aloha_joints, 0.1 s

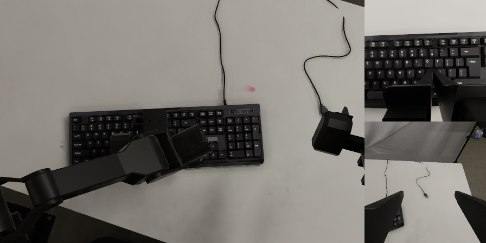R joints -1 70 75 -45 1 0, 352 -299 302, 75 -2 -66, -2 -100 1, 86. L joints -51 108 68 -41 -23 -66, 280 55 42, 39 14 -91, 29 -96 -2, 0. Camera 124 -41 956, 22 6 -97, 25 -97 0
[-0.883, 1.882, 1.183, -0.721, -0.402, -1.147, 0.00, -0.014, 1.225, 1.302, -0.791, 0.011, -0.002, 1.00]

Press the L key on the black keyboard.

[-0.883, 1.892, 1.175, -0.706, -0.402, -1.149, 0.00, -0.014, 1.225, 1.302, -0.791, 0.011, -0.002, 1.00]
